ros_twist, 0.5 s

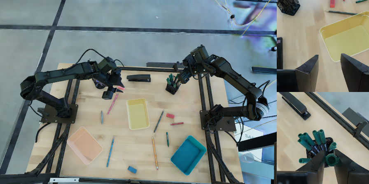R 225 -256 222, 37 38 -85, 70 -71 -1, 11. L 106 102 201, -9 -65 -75, -98 20 -6, 28. Camera -298 -6 1039, 42 1 -91, 5 -100 1

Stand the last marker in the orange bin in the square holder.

right_twist: {linear: {x: 0.002, y: -0.020, z: -0.053}, angular: {x: 0.11, y: 0.03, z: -0.01}}
right_gripper: {position: 0.000}
left_twist: {linear: {x: 0.026, y: 0.052, z: -0.004}, angular: {x: 0.18, y: -0.06, z: -0.10}}
left_gripper: {position: 0.028}
